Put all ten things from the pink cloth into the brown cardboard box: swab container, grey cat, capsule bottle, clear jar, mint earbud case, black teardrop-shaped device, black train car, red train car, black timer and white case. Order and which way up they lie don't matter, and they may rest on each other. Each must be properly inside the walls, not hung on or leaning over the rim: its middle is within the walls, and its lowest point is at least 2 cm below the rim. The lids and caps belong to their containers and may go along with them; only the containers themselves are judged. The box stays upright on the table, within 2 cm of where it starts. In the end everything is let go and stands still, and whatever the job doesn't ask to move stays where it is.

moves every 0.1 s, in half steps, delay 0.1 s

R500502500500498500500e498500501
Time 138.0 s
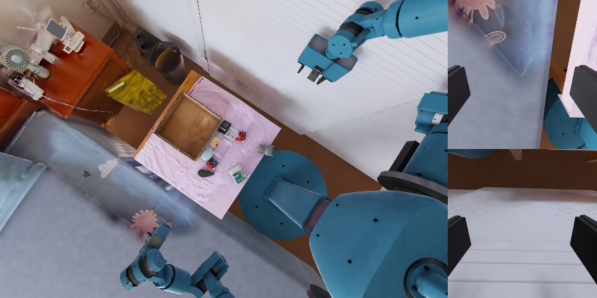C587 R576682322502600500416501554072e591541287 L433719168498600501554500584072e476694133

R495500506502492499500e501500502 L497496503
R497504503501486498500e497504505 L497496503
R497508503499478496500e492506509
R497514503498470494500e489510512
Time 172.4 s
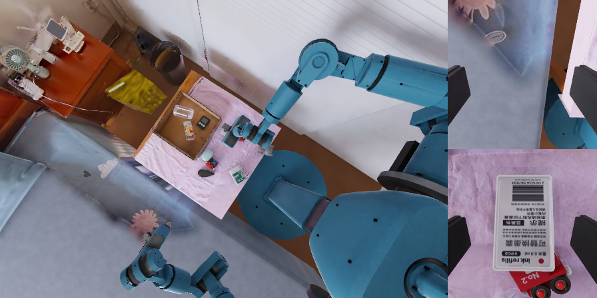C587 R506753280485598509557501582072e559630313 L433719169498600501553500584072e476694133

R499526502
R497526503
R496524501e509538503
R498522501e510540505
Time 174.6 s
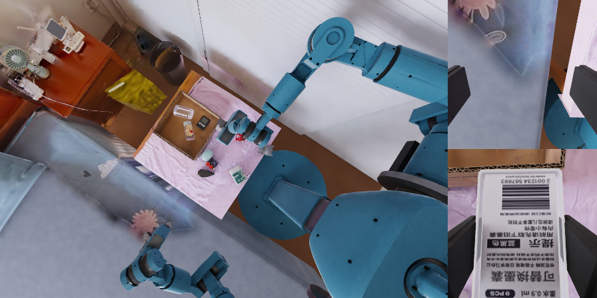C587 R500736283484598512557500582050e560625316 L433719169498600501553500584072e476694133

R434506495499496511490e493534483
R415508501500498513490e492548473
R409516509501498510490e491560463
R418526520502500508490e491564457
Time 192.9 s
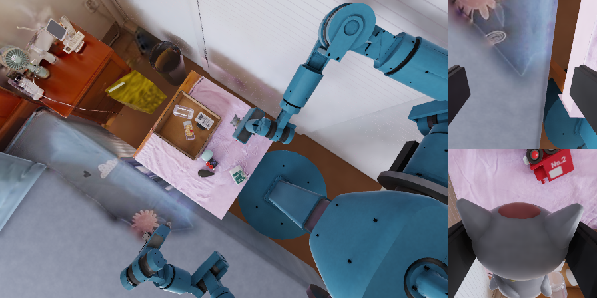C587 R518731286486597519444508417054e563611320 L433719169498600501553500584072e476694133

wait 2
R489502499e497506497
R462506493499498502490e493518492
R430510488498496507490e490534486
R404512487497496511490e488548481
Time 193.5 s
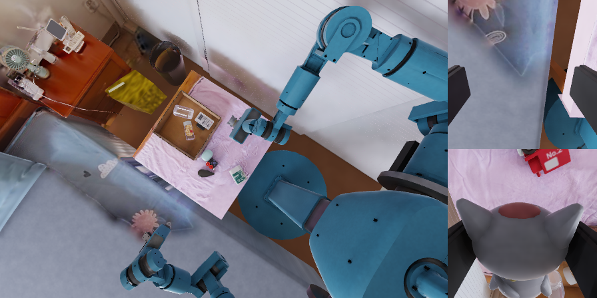C587 R510732285483597518446506416054e561616318 L433719169498600501553500584072e476694133

R395516490497498511490e486558475
R393520499497498509490e486568469
R402526508498500507490e488570466
R418534520499504504490e490570461
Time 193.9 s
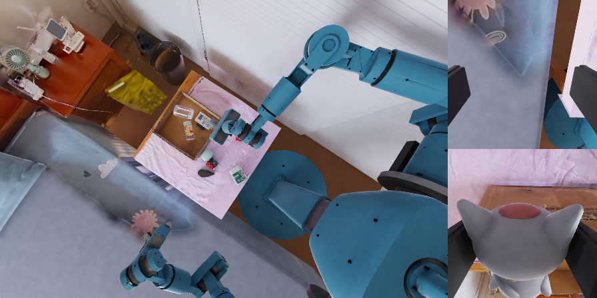C587 R486736286476596516447501415054e559629312 L433719169498600501553500584072e476694133

R437540527e493568462
R460542533502504499490e498560465
R478540532501504498490e499550469
R490534524501504496490e501538475
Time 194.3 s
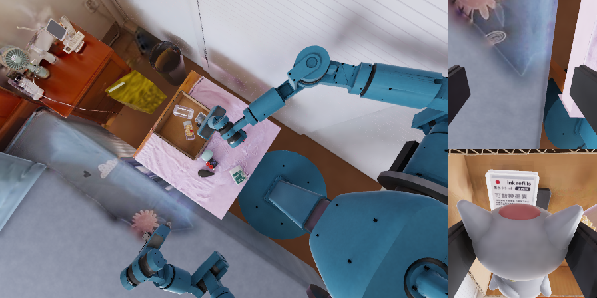C587 R477743292476595517445501416054e558640306 L433719169498600501553500584072e476694133

R498522515e499522484
R499510502e501508496
hold
hold
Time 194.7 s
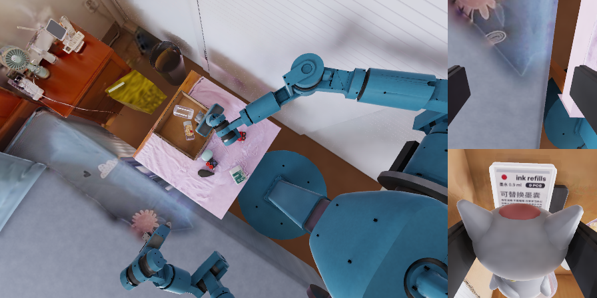C587 R476747295478596518444503417054e558645303 L433719169498600501553500584072e476694133

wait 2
R500506500
R502514499
R502516499
R500516500
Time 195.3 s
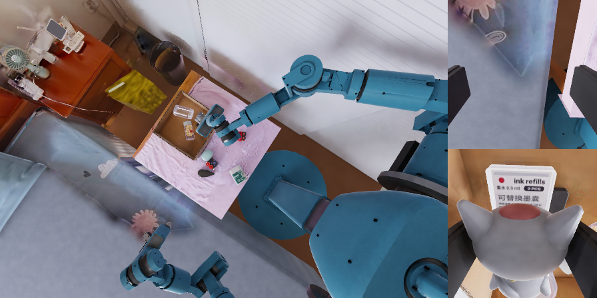C587 R476749295477596518444502417054e558646302 L433719169498600501553500584072e476694133

R500510500498500501514
R500504500500500500509
hold
hold
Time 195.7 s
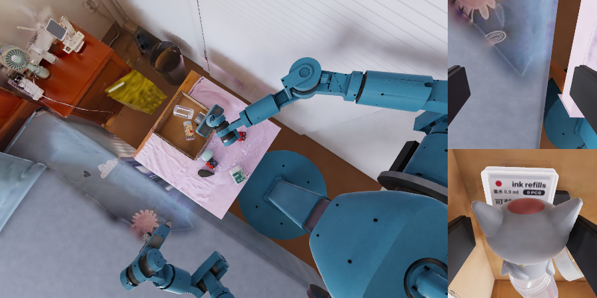C587 R476751294477596518444502417064e558647302 L433719169498600501553500584072e476694133

hold
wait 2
R507472494
R514444490
R523424485498498501500e512460553
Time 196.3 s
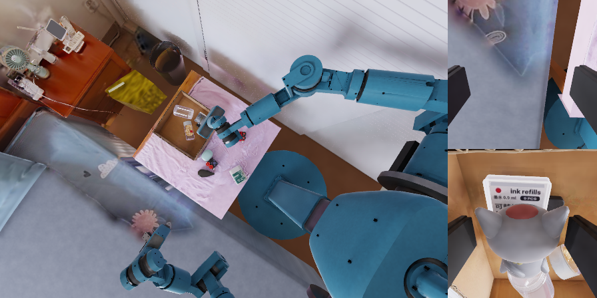C587 R477746293477596518445503417064e559643305 L433719169498600501553500584072e476694133

R531414484499496498500e515456558
R541432484499488496500
R553448482497482497500
R531472491498490499500
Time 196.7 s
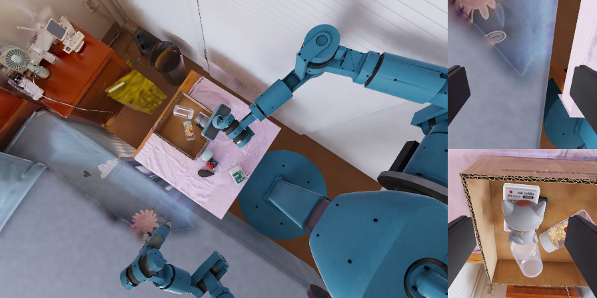C587 R487731288478597514452502412064e561635315 L433719169498600501553500584072e476694133

R506494498
hold
hold
R502504493501498502500e498496499
R507514475501488504500e494486495
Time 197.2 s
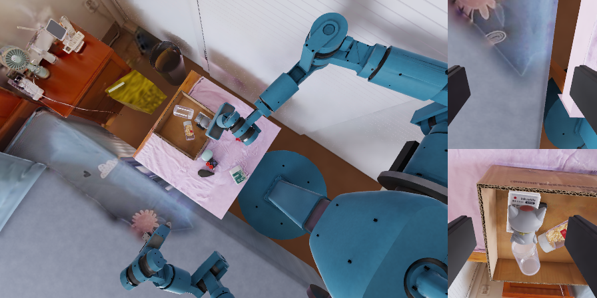C587 R488730288478597514453502412064e562632318 L433719169498600501553500584072e476694133

R518526457501478504500e491474492
R539542449501472502500e489464491
R564552449498468499500e489458491
R589558463498468494500e491452490
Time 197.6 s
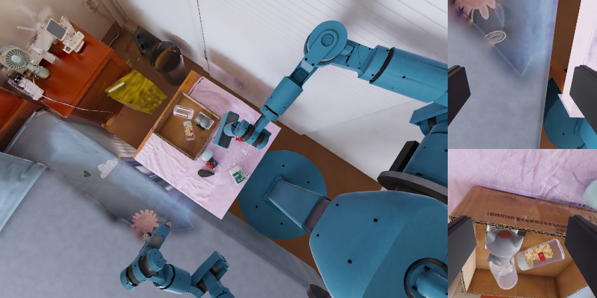C587 R496739277474596507472500404064e560626316 L433719169498600501553500584072e476694133

R604556484499472490500e490452486
R604548500498478486500e492454486
R589534517498488486500e495464489
R555518515500494492500e496476495
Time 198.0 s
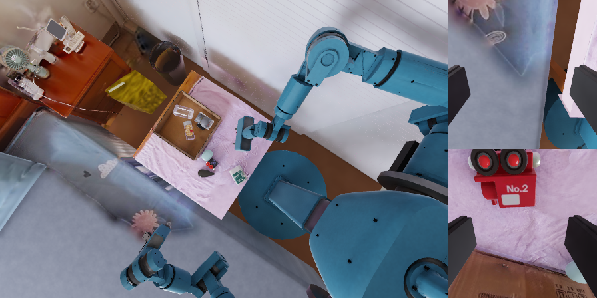C587 R518749275482598501488499401064e559618314 L433719169498600501553500584072e476694133

R519504507e499492496
hold
hold
hold
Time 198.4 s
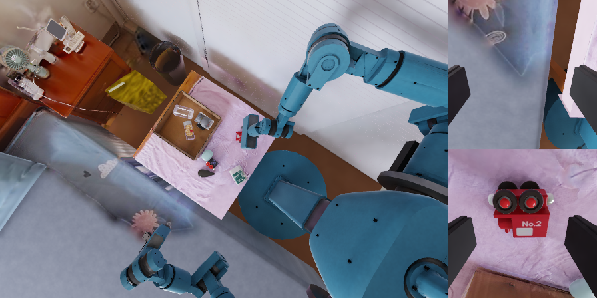C587 R521750276483599502489500401064e558616314 L433719169498600501553500584072e476694133

hold
R496512499500498500507
R490522501500496500507
R496516499e507532515
R496516499e511536522
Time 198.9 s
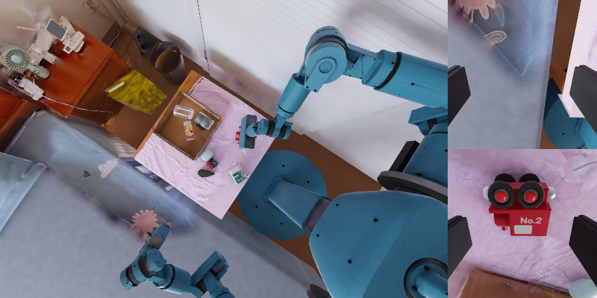C587 R519752277483598502491500400070e558619314 L433719169498600501553500584072e476694133

R493526498
R498518499
R500516500
R496524501e510538514
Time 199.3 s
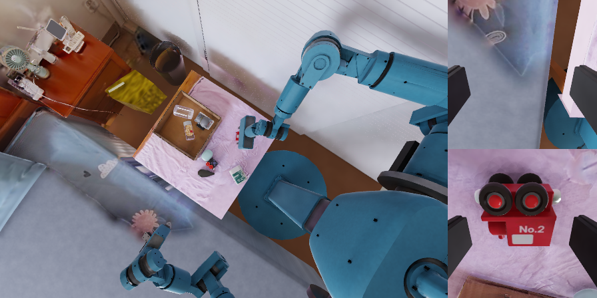C587 R518756276483599501490500401070e560625316 L433719169498600501553500584072e476694133

R498518499e513536517
R499516498
R498520499
R496512501500498500463
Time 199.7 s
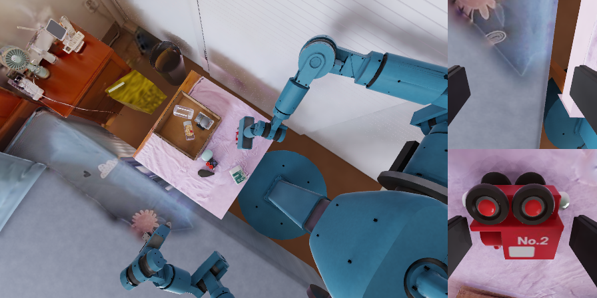C587 R517761276483599502490500401070e561630317 L433719169498600501553500584072e476694133

R500504500500498500463e506510507
R500500500500500500476e504508507
R502500499498500501486
R500500500500500500486
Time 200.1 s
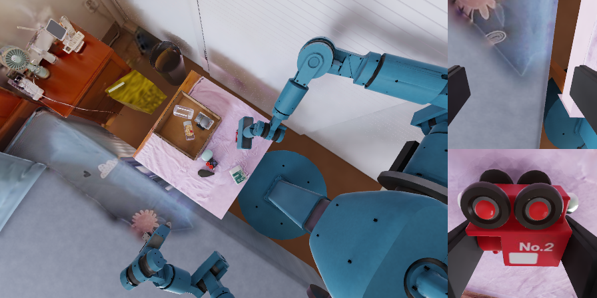C587 R517761276483598501491500400049e561632317 L433719169498600501553500584072e476694133

R501502502500500500486
R502474499
R502446499500502500490
R465438500499512504490
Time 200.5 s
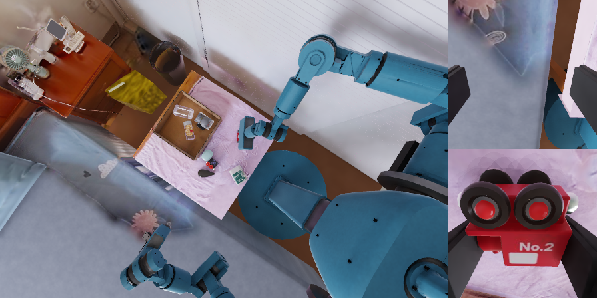C587 R518756276483599501491499400049e561629318 L433719169498600501553500584072e476694133

R430440502500520508490
R419442501501522510490e495488491
R418444499498522509490e495496491
R416446500497524509490
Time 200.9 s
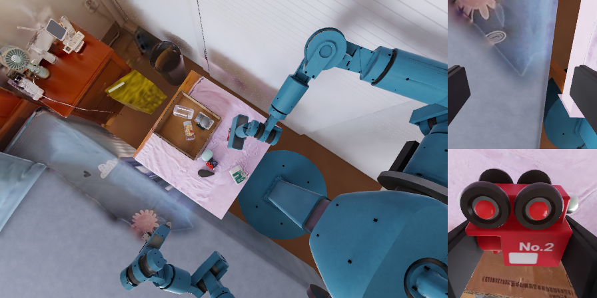C587 R502744277478597504474498403049e560623315 L433719169498600501553500584072e476694133

R417446502499522511490
R416446500499522511490
R416446500497522509490
R427450499497520509490e492510480
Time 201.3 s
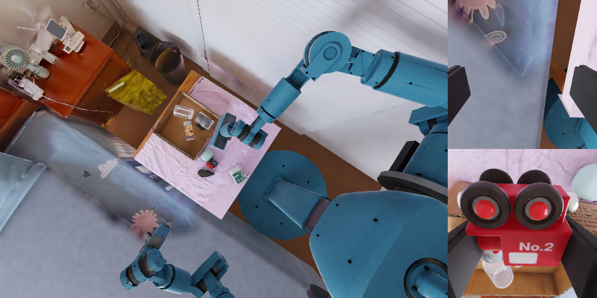C587 R486734277472596507460495408049e557621311 L433719169498600501553500584072e476694133

R435456501498516509490e492516481
R465480500497508505490
R493498498
hold
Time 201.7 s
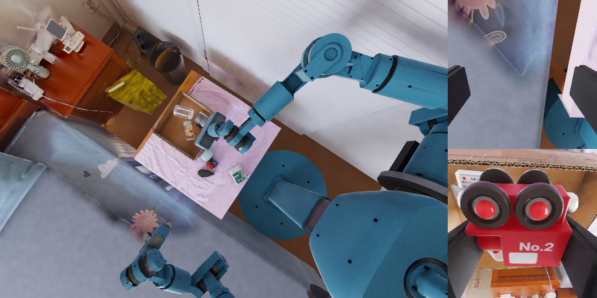C587 R475726277468594509452492413049e556622307 L433719169498600501553500584072e476694133

hold
hold
R486510496e498520492
R461538487498502507490e496568478
R447576484495506510490e501614462
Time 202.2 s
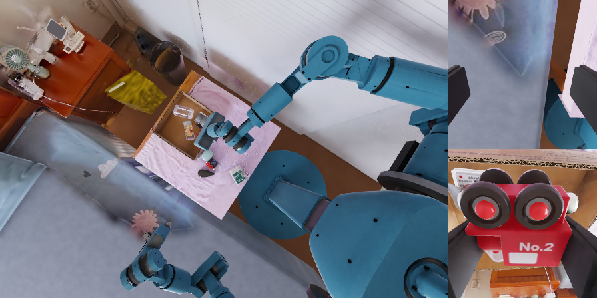C587 R472728277467594509452491413049e556627306 L433719169498600501553500584072e476694133

R467610495497510503490e510636449
R497618511499512498490e515622445
R517590507499510496490e516580462
R513540500e507532483
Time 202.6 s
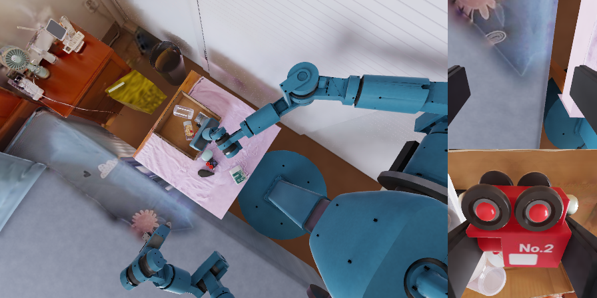C587 R468751277466593510446489417049e558650297 L433719169498600501553500584072e476694133

R502508499
hold
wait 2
R500508500502498499490
R500516500
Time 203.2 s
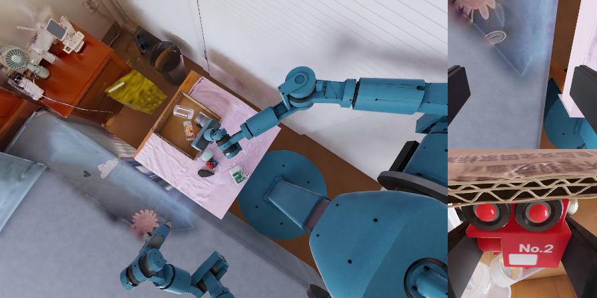C587 R468752278466593510446490417049e558654295 L433719169498600501553500584072e476694133

R501516498
R502516499
R500510500499500498514
R500504500499500498508
